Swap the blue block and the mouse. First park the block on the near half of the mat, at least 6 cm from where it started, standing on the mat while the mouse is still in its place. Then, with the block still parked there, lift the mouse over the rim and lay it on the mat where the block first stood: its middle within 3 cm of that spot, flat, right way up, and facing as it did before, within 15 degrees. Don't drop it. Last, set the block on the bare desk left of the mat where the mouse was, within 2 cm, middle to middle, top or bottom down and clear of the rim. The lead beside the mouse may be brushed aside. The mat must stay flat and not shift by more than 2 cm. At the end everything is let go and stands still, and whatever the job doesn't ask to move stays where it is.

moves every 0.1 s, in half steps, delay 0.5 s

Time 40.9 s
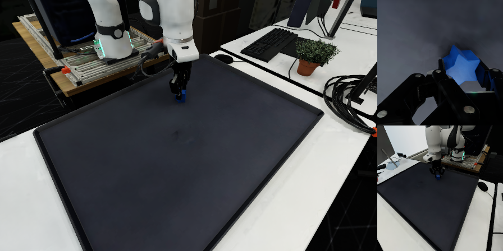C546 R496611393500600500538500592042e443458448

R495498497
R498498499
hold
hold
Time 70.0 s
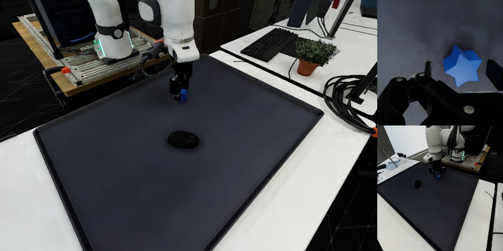C546 R497611393500600500539500592072e441458446

R499500502500500500460
R500500500500500500460
R500500500500500500460
R502500500500500500460
R502500500500500500460
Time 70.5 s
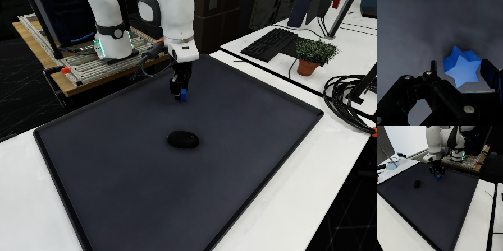C546 R496611394500600500539500592050e441458446

hold
hold
hold
hold
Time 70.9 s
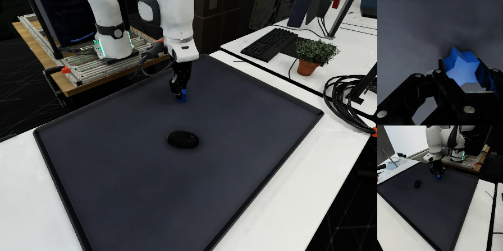C546 R496611394500600500539500592042e441458446

R502488500
R502476500
R505450505
R508428515
R518424539
R529428559
R538450579
R543470590
R546486594506504501490
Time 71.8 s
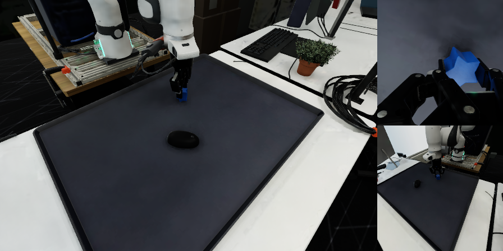C546 R497607393500600499539501592042e439456449

R547496591506504501490
R547498589504504501490
R548498587504504501490
R548498585
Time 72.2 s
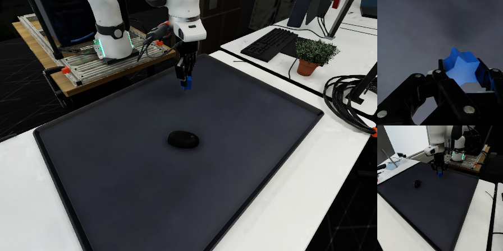C546 R503597400500600498538502592042e436453456

R550498585
R547498583
R549498583
R549498581
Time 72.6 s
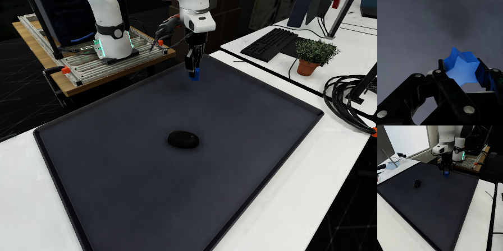C546 R509597411501600499538501592042e437452460

R551500580
R552500578
R556500577
R558502576
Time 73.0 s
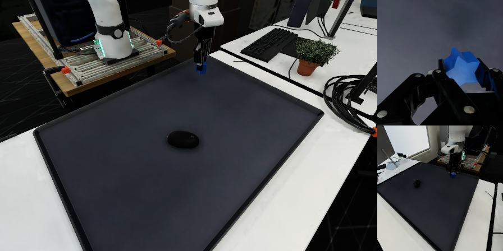C546 R517597423501600499539500592042e439452462

R558506578
R560508578
R560510578503502505490
R562512577503502505490
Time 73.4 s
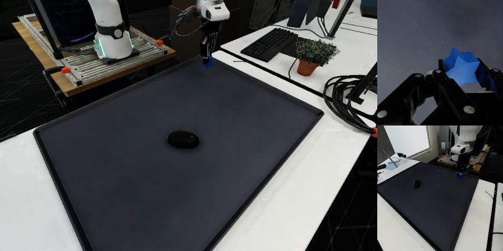C546 R523596435501600499539500592042e440451465

R563512579503502505490
R563512579503502505490
R563512579503502505490
R563514579503502505490
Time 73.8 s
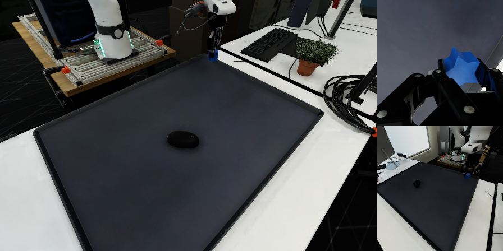C546 R531595447502600498539501592042e443452467

R561518580503502505490
R555536573503502505490
R546550563503502505490
R536552545503502505490
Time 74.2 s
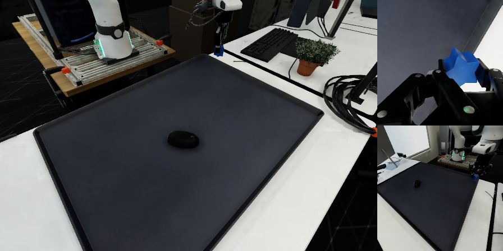C546 R538595458502600499539501592042e447453468

R525558527
R521556511
R518554506
R517548504
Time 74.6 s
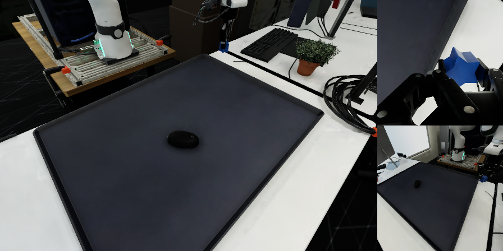C546 R546597471502600499539500592042e453456469

R516542506
R516536506
R516534506
R516534504
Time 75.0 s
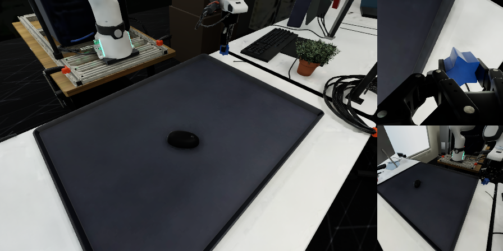C546 R547603474500600499539501592042e458459468

R514534505
R514530505
R514526505
R516520504
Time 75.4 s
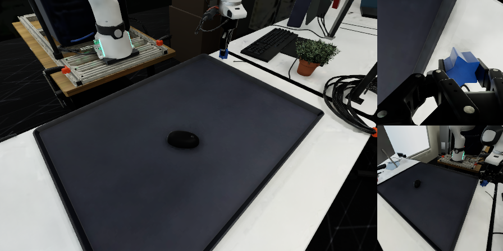C546 R547607474500600500539501592042e461461467

R515516502
R515514502
R513514503
R511514503
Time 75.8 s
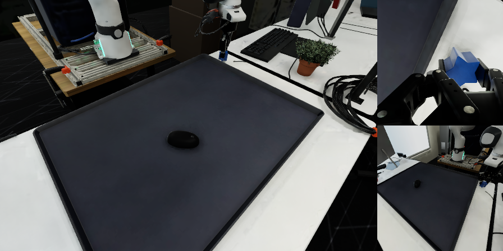C546 R547610474500600500539500592042e462462467

R509512504
R505506503
hold
hold
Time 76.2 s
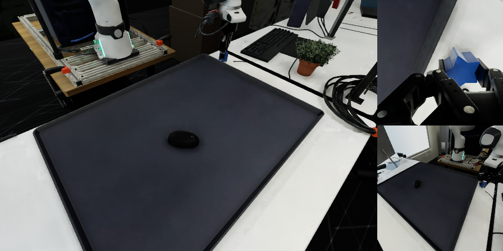C546 R548610474500600500539500592042e463463466

hold
hold
hold
hold
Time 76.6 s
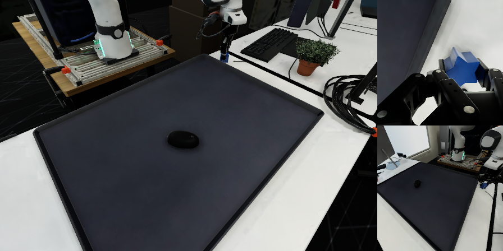C546 R549612474500600500540500592042e465464466

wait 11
R498498499500500500521
R498498499500500500521
R498498499500500500521
R500498498500500500513
hold
hold
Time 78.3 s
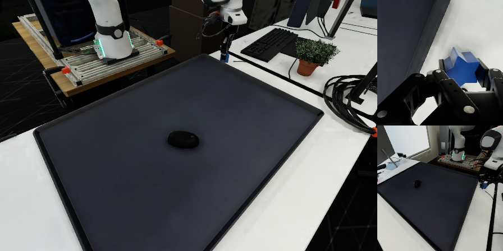C546 R549612474500600500540500592042e465464466

hold
hold
hold
hold
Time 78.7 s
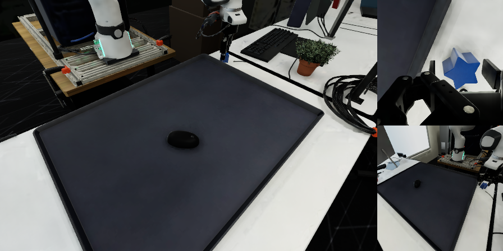C546 R549612474500600500540500592063e465464466

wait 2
R500486500
R500470500
R500442500
R497418503
R493394506502500501526
R491380506502498501526
R489390505502496501524
R487406505500496502514
R487442505502496501505
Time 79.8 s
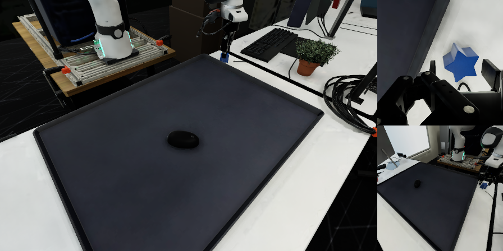C546 R550608473501600499540500592062e462462467

R487472507
R489492507505496503500
R491502506505496503500
R496504507505496503500
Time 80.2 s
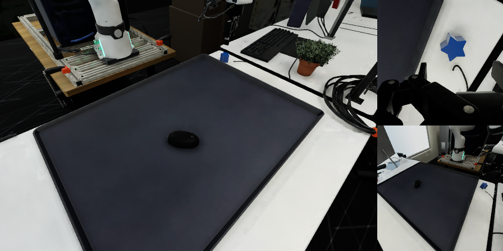C546 R550592473501600499541500591086e454456470

R498502509505496503500
R500500508
R501500506
hold
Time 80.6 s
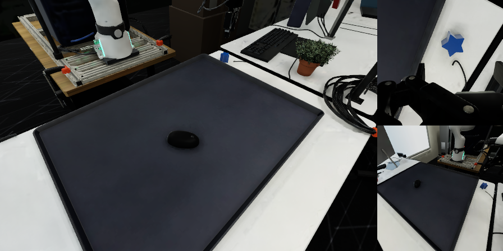C546 R549586473501600498541501591088e449454472

R504500501
R504500499
R504500499
R504500499
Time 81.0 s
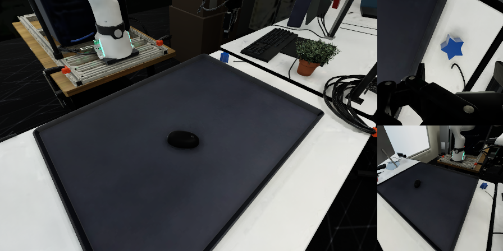C546 R548587474500600500540500592088e449454472

R504500501
hold
hold
hold
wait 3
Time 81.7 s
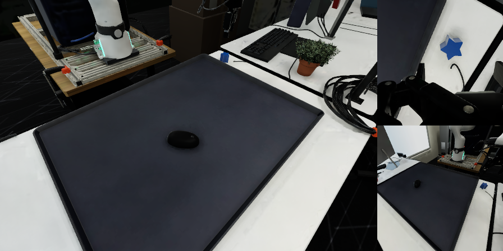C546 R549586474500600500539500592088e449454472

hold
hold
hold
hold
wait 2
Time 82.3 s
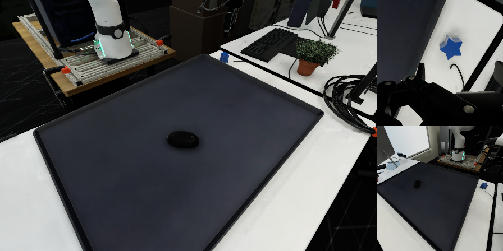C546 R549587474500600500539500592088e449454471

hold
hold
hold
hold
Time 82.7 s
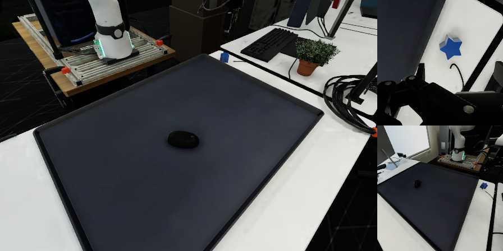C546 R549587474500600500539500592088e449454471

hold
hold
hold
hold
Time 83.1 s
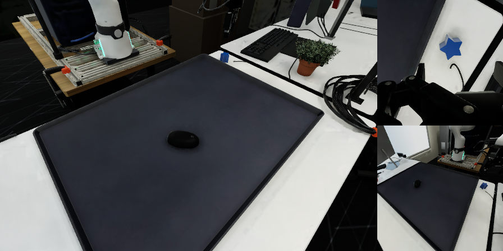C546 R549587474500600500539500592088e449454471

done
